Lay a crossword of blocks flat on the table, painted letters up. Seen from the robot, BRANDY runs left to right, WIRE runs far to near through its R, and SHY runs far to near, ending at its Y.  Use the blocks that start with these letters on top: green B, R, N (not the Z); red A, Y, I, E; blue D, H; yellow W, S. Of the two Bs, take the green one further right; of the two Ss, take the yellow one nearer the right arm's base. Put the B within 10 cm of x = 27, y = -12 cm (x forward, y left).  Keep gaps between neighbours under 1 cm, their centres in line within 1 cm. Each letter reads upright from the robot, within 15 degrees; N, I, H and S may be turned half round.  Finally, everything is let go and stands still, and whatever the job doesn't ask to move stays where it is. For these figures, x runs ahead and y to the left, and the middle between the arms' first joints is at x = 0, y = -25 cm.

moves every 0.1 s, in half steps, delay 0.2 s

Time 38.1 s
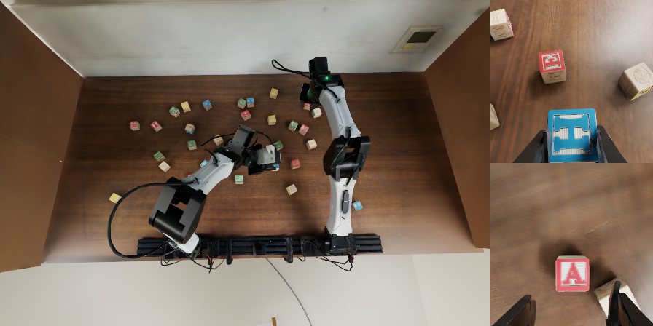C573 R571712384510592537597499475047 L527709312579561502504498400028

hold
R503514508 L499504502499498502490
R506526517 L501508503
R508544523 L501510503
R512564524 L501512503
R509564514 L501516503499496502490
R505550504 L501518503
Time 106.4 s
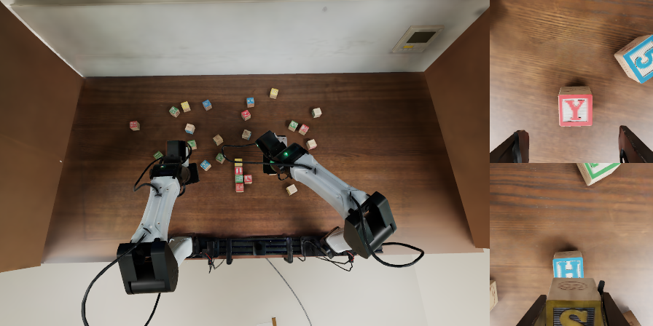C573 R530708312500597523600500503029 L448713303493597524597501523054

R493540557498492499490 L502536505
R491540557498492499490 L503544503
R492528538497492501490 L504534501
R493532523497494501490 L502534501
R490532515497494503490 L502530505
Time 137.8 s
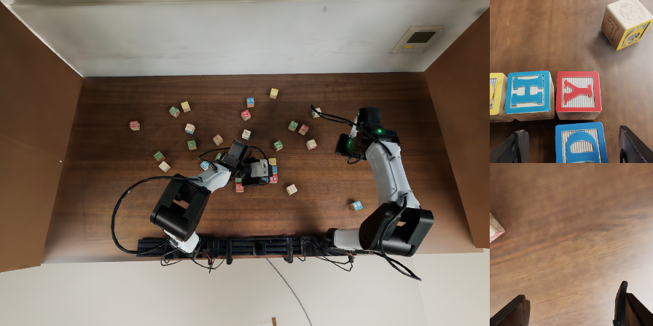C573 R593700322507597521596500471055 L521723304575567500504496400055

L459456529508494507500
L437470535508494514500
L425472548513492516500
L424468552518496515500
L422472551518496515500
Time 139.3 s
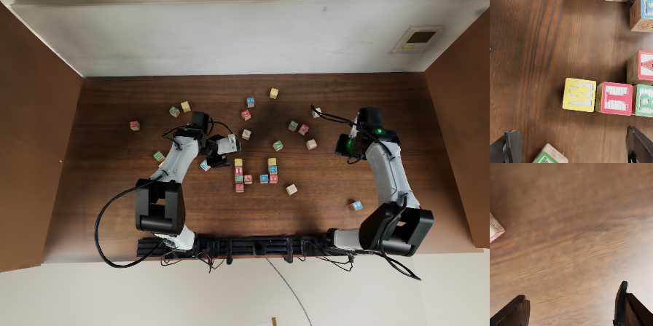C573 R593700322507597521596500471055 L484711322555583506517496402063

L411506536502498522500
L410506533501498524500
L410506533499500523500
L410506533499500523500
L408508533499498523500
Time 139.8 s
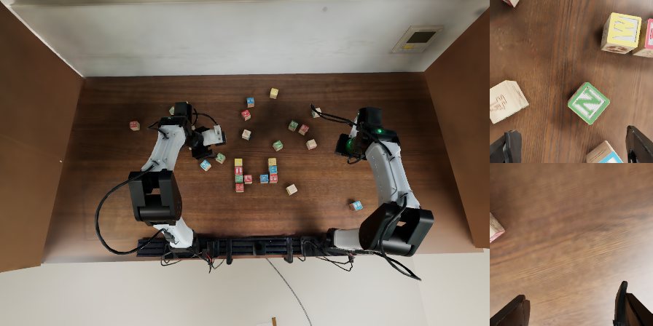C573 R593700322507597521596500471055 L467711330544589507522497403063

L433508519500500517500
L438506515500500517500
L443506514498500516500
L440504517498500516500
L451506509497500514500
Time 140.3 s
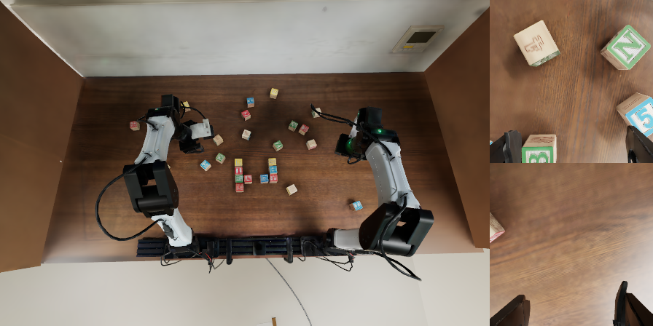C573 R593700322507597521596500471055 L456712335537593507524498403063

L457506505497500512500
L462506504498500510500
L461504506498500510500
L462504504496500509500
L464504503496500509500
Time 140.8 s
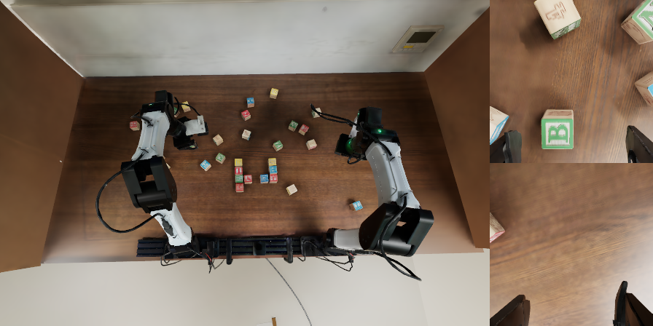C573 R593700322507597521596500471055 L449712338531595507526499403063

L466506504496500509500
L465506501496500509500
L468506500499500508500
L473504498497500507500
L478504496498502506500
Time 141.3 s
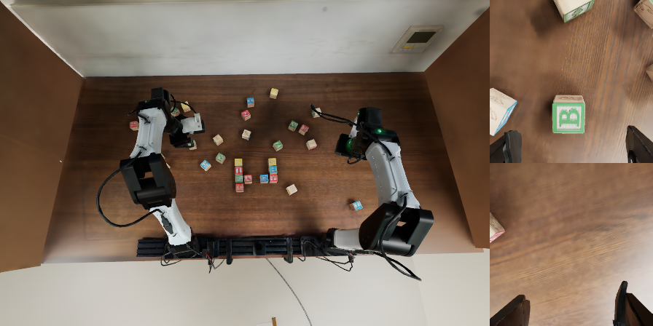C573 R593700322507597521596500471055 L446712340529596506527498404063

L482504497
L483506495
L484506496
L484504496
L487504495
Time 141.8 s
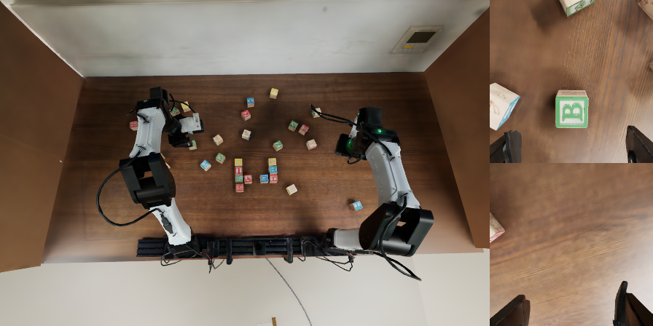C573 R593700322507597521596500471055 L445712340528596506526498404063

L491502496
L496502499
hold
hold
hold
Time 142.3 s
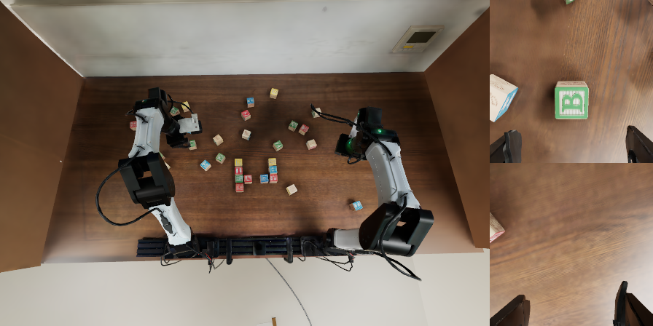C573 R593700322507597521596500471055 L443712340526596505526498403063

L505514498500502500500
L510528495500506500500
L512546492498510499500
L513556488496510499500
L511554487496508500500
L509546488496506500500
L508538490
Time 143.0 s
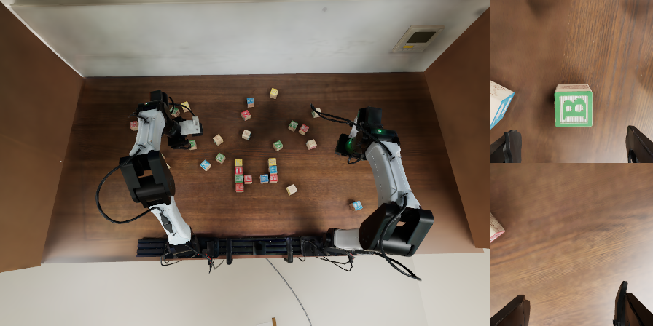C573 R593700322507597521596500471055 L443718340526596505523499403063

L510532491
L510532491
L509530493
L509530493
L510526491
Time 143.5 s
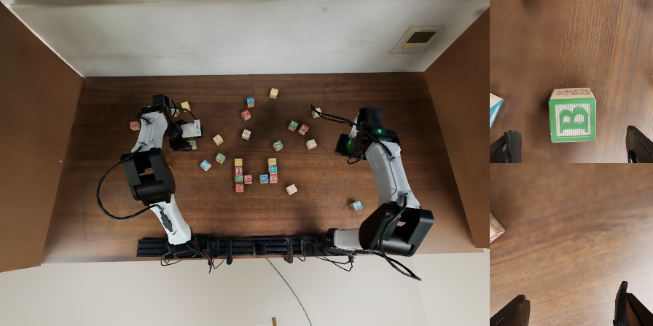C573 R593700322507597521596500471055 L443722340526596505522499402063

L511524494
L510524495
L511522494
L511518494
L511514494
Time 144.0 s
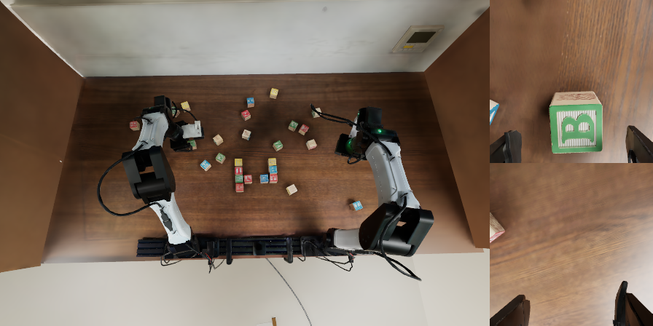C573 R593700322507597521596500471055 L443725340526597504522499402063

L512512492
L512512492
L512512492
L509510493
L506506496
hold
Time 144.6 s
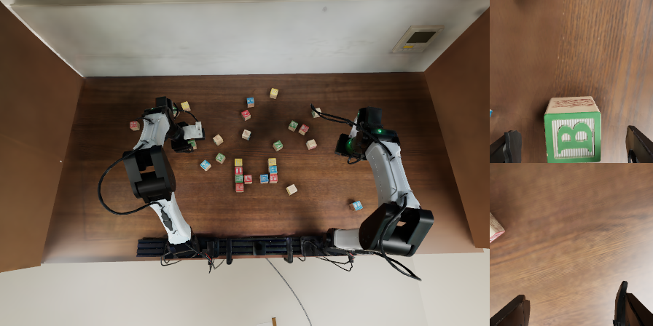C573 R593700322507597521596500471055 L443726340526596504521498402063

hold
hold
hold
L500500500501500498460
L500500500501500498460
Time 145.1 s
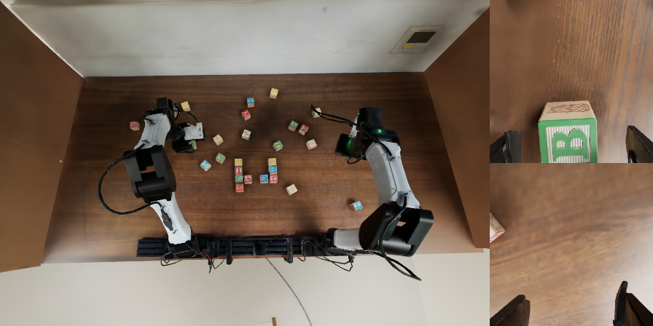C573 R593700322507597521596500471055 L444727340526596503521497402063

L500500500500500500460
L500500500500500500471
L500500500500500500471
L500500500500500500471
L499484513504500500490
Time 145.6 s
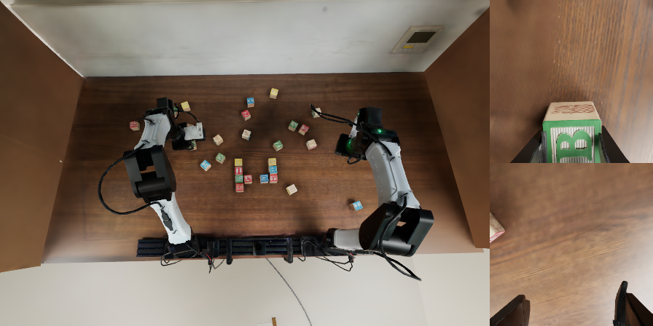C573 R593700322507597521596500471055 L444727340526596503521498402030

L499466525509500499490
L499440525509500499490
L499414525509500499490
L508414514508502501490
L515418506511504500490
L533422487511504500490
L544416476513506501490
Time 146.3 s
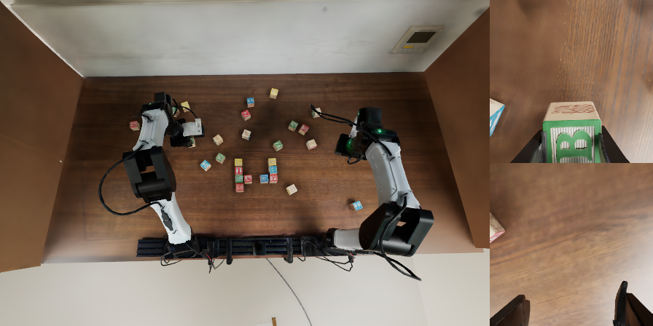C573 R593700322507597521596500471055 L445721340527596501520495402030

L555420459511506500490
L559432448506504500490
L559452444504502500490
L558462441504502500490
L555470442
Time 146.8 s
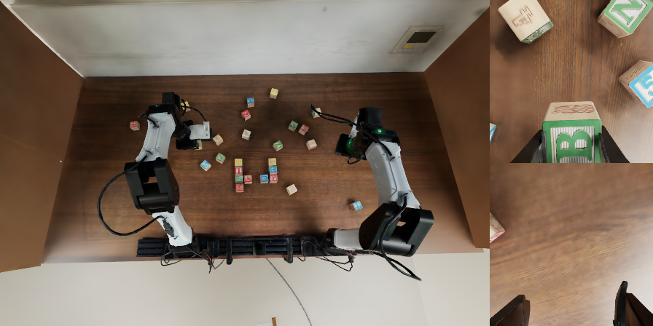C573 R593700322507597521596500471055 L454712333526596502514498401030

L555470448506500500490
L556472449506500500490
L556476449506500500490
L555480448506500500490
L553482448504498500490
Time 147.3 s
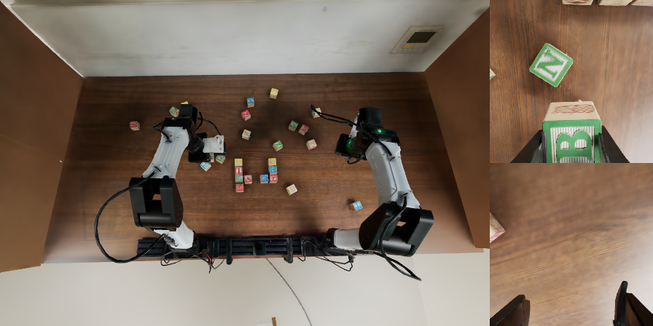C573 R593700322507597521596500471055 L468711318526596498508496400030

L549486452504498500490
L543488461506498500490
L536488469506496500490
L520484482506494500490
L514484486506494500490
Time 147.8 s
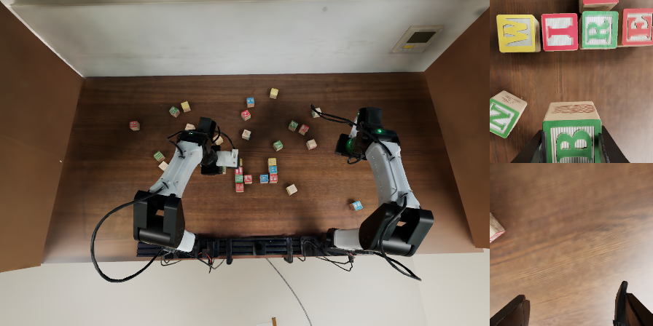C573 R593700322507597521596500471055 L478712309526596497504495400030

L514484491507496498490
L516486487506498500490
L514484491507496498490
L512484492509496499490
L511484494509496499490
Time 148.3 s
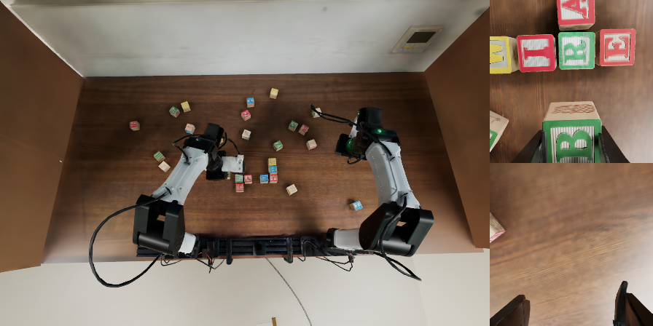C573 R593700322507597521596500471055 L482713304526596496503495400030

L511484494507496498490
L511484494506496500490
L507482498506496500490
L504482501509496499490
L500480506509496499490
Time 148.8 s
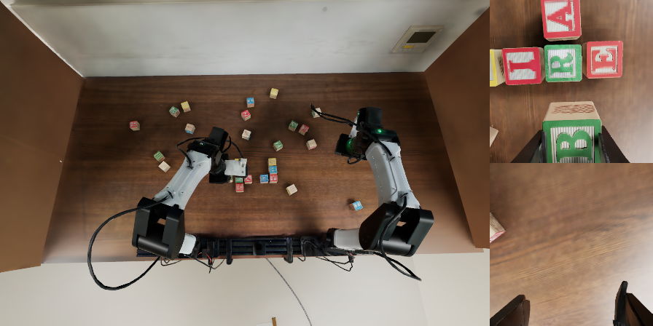C573 R593700322507597521596500471055 L484713301526597495503494400030

L500480506509496499490
L500480506507496498490
L500480506507498498490
L500484504507498498490
L500490504
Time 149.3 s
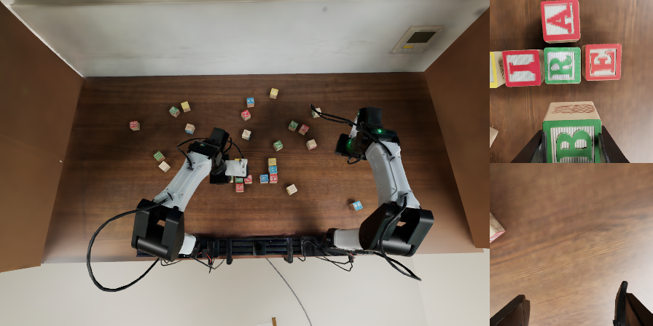C573 R593700322507597521596500471055 L484713302526597497504496400030

L499494502
hold
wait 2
L492524503
L484544507500502500490
L483546500
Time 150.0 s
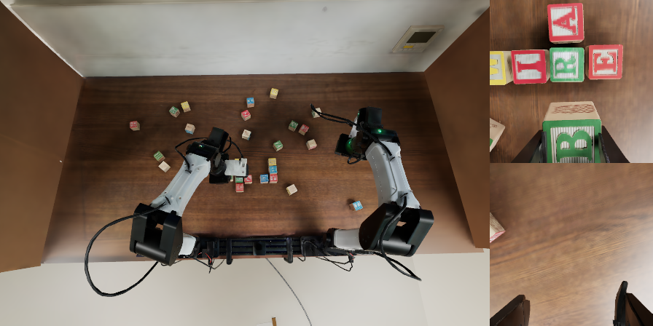C573 R593700322507597521596500471055 L484711302527596500505499400030

L485552494493504502490
L491554494493504502490
L492550493492504503490
L494546489492504503490
L497542490493504502490
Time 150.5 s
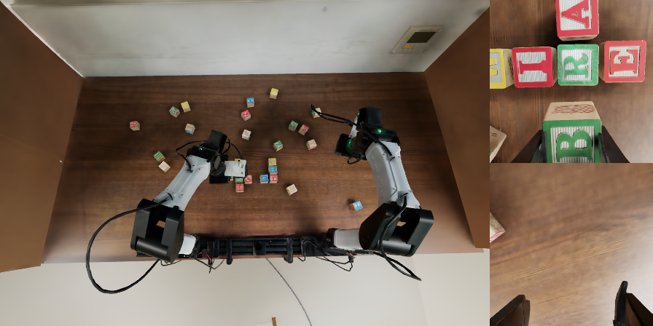C573 R593700322507597521596500471055 L484718304527596502504501400030

L498540489492504503490
L498536489492504503490
L499534491493502502490
L504534491493502502490
L503530488490502503490
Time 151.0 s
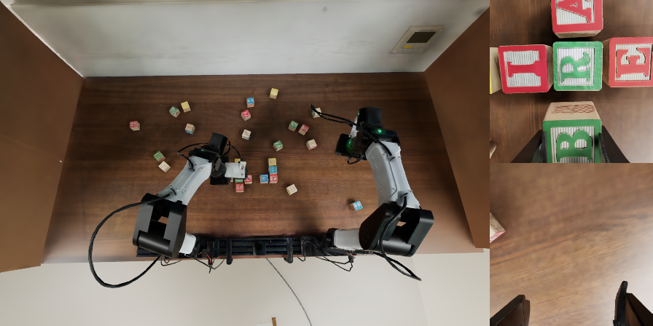C573 R593700322507597521596500471055 L484722304527596503504502400030

L505526487490502503490
L506524490493502502490
L506520491493500502490
L502520490493500502490
L498520489492500503490
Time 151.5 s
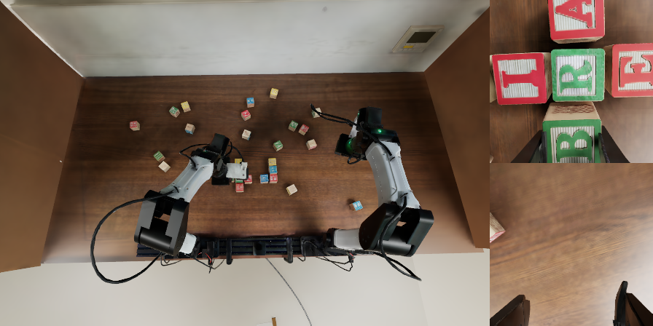C573 R593700322507597521596500471055 L485724304527596502503502400030

L498520489492500503490
L497520490493500502490
L497520490493500502490
L499516491493500502490
L500510496
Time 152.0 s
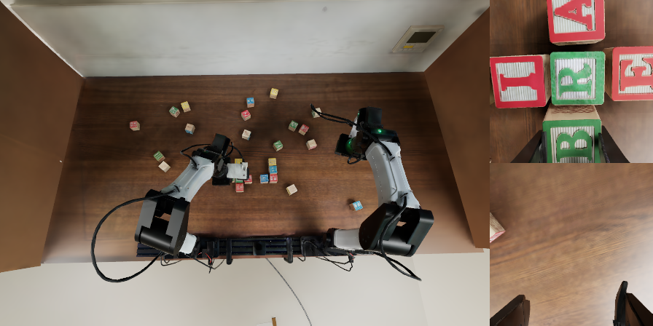C573 R593700322507597521596500471055 L485724304527596501503501400030

L501504498
hold
hold
hold
L500500500500500500526
L500500500500500500526
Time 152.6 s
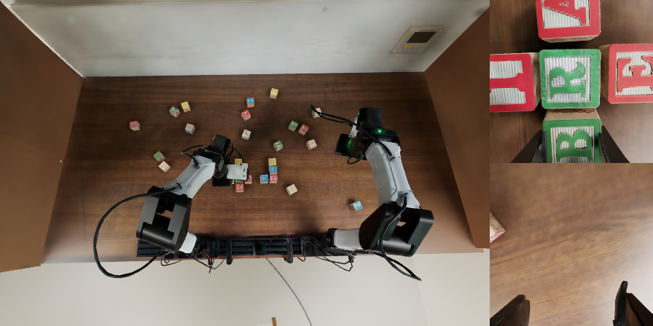C573 R593700322507597521596500471055 L485726303526597499503498400030

L500500500500500500521
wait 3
L502484511503500497500
L504468523508500497500
L504440523508500497500
L505414526509500495500
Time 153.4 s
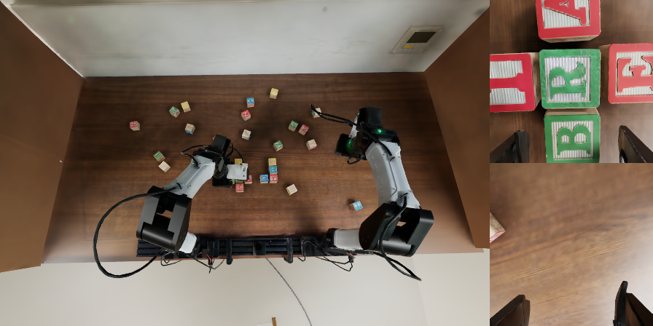C573 R593700322507597521596500471055 L485726303526597499503498400054

L501420535510516495509
L497434546513532494509
L485452561511544494500
L473470569506552496500
L470480570506552496500
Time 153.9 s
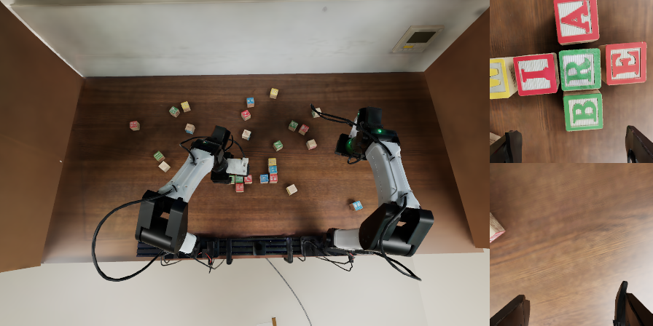C573 R593700322507597521596500471055 L484716306525597497496498400063

L473480564507550494500
L478478556507544494500
L487482540507532494500
L489486534507528494500
L489488528504524495500
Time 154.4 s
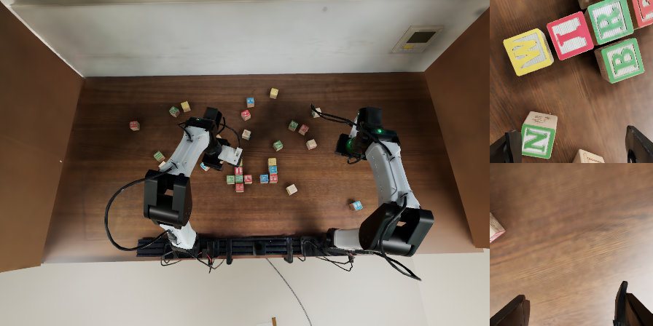C573 R593700322507597521596500471055 L479714317524597489471496404063

L488488532506520496500
L488488530505518498500
L488488525503516497500
L487488527503516497500
L483490526503516497500
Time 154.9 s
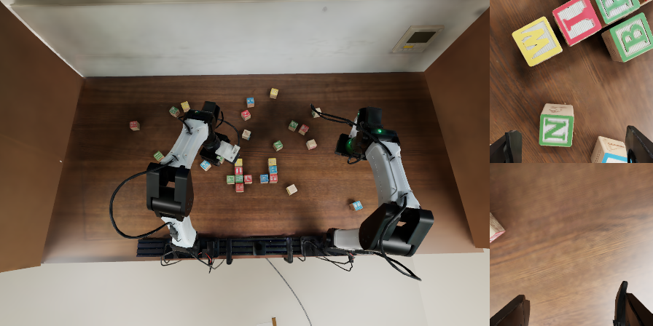C573 R593700322507597521596500471055 L477713322523596486458497409063

L486490525505514498500
L489490517504510500500
L493490512503506499500
L492490510
L494492510
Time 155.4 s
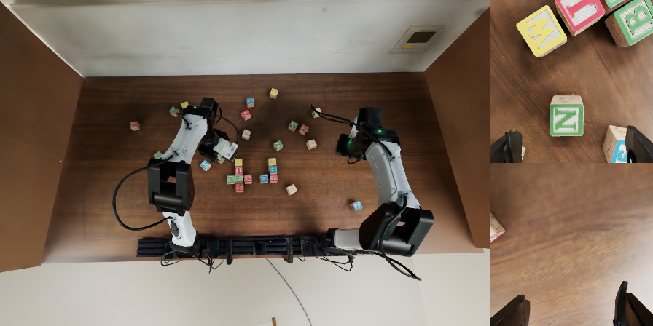C573 R593700322507597521596500471055 L476713324523596485453497412063

L492492510
L494494509
L496496505
hold
hold
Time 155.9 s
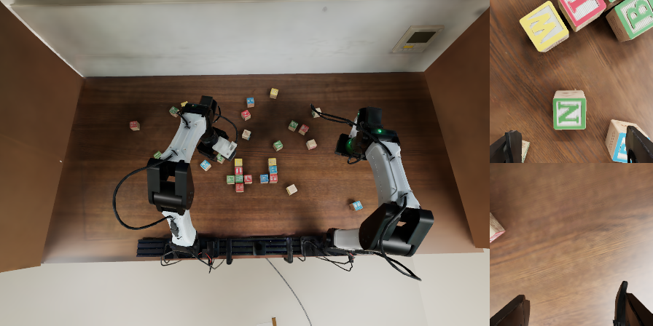C573 R593700322507597521596500471055 L475712325523596485452498412063

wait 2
L503514497
L507528494
L506546490
L507556481
L505552481
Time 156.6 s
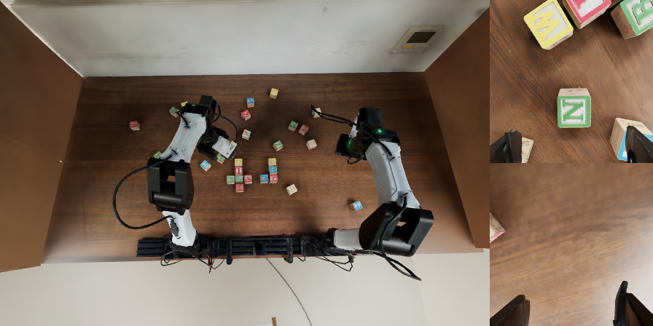C573 R593700322507597521596500471055 L476714326524596487452500412063

L505544483
L503538486
L503534486
L503532486
L503530486
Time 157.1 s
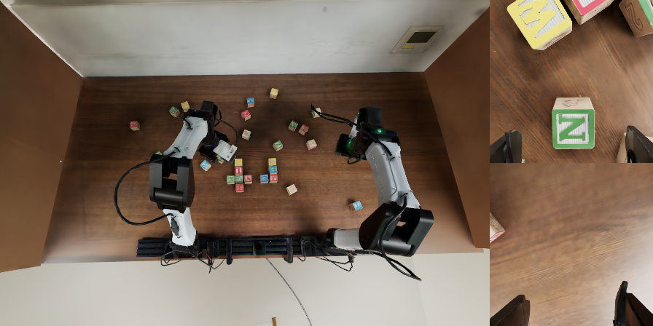C573 R593700322507597521596500471055 L475721326523596486452499412063

L503530488
L503526486
L504524489
L504524491
L504522491
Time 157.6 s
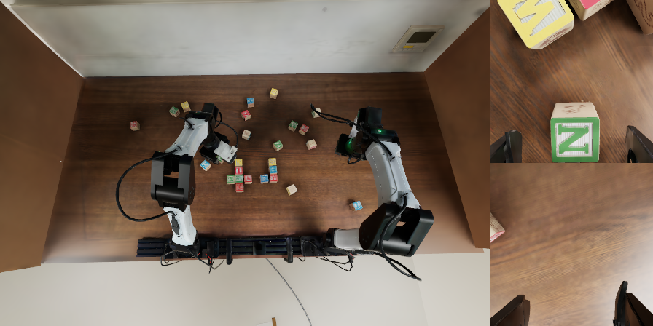C573 R593700322507597521596500471055 L476724326523596486452499412063

L504518489
L504514489
L504512489
L503512488
L503512488
L503510488
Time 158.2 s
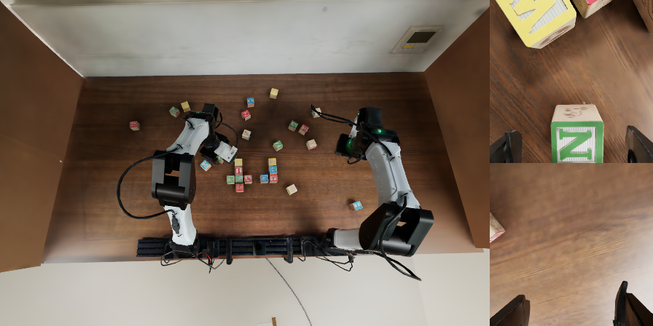C573 R593700322507597521596500471055 L476726326523596486452499412063

L503506493
L503502497
L504500500
hold
hold
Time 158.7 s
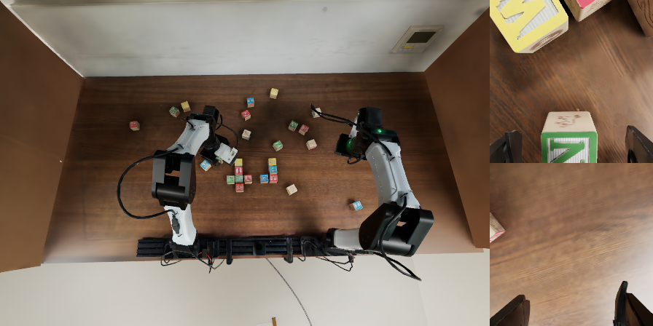C573 R593700322507597521596500471055 L476727325523596485452497412063

hold
hold
L500500500502500501460
L500500500502500501460
L499500497500500500460
L499498497500500500471
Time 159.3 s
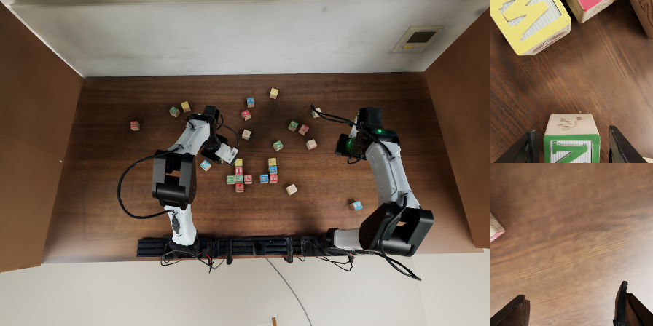C573 R593700322507597521596500471055 L476727325523596485452498412029

L499498497500500500472
L499498497500500500472
L502482511504500500490
L506466524507502498490
L507438526510500497490
L506414528510500497490
L514414518510492497490
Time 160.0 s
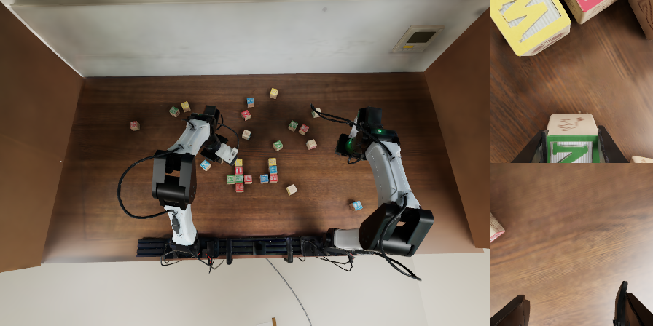C573 R593700322507597521596500471055 L476726325523596484452497412029

L525420512514482497490
L545428496512476496490
L559434480510470497490
L565444465503468497490
L567452460501464496490
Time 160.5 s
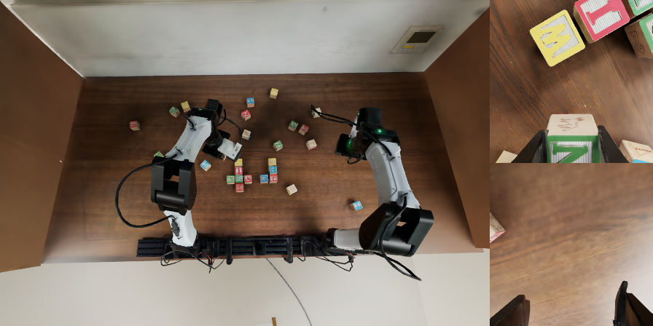C573 R593700322507597521596500471055 L482715324523597488459499409029

L568462464503462497490
L568468464501462496490
L567474462501462496490
L565478461501462496490
L560480463501462496490
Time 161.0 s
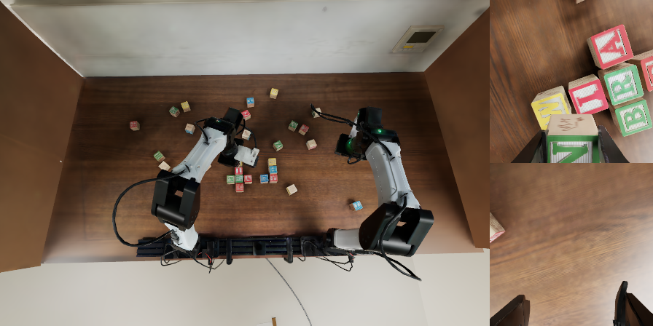C573 R593700322507597521596500471055 L494712315524597491474498403029

L552480471503464497490
L540482479503468499490
L523480492503476499490
L519482497505480498490
L518484498508484497490
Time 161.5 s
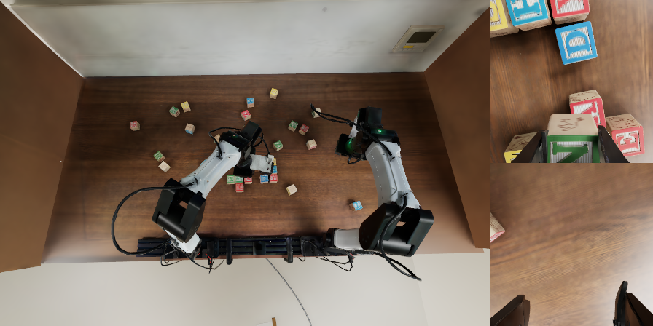C573 R593700322507597521596500471055 L506712306524597494492495400029

L521484495508486497490
L519482495505488498490
L518482498505490498490
L517482500506490496490
L517482500508490497490
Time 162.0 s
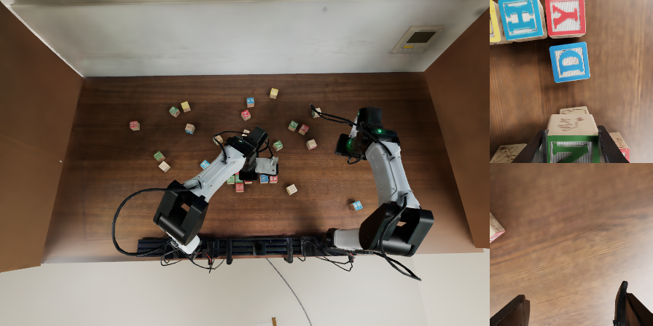C573 R593700322507597521596500471055 L509713304524597495500495400029

L515484500508490497490
L509480504508494497490
L506478507506494496490
L503476510508496497490
L503476510508498497490
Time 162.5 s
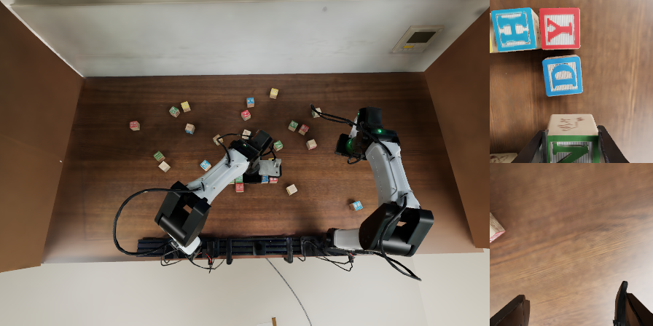C573 R593700322507597521596500471055 L512714302524597496503495400029

L503476510509498495490
L505476510509500495490
L503480508506500496490
L502488507
L502494505
